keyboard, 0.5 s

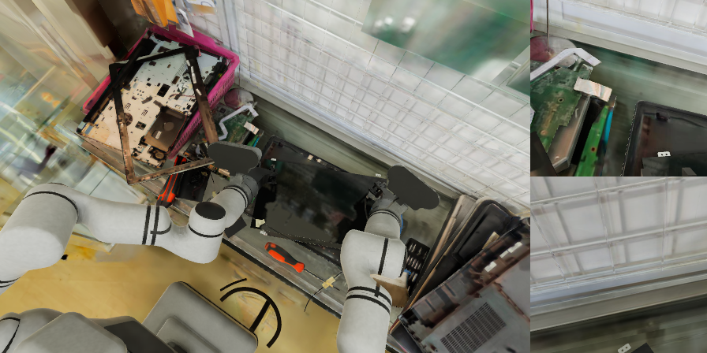R 292 730 226, 38 75 54, 75 9 -65, 32. L -9 731 291, 26 75 61, 95 -11 -27, 31. Camera 775, -1 94 34, 100 1 0

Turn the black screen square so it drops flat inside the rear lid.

R> a1 f9 x1 L> d1 f8 s1 x1
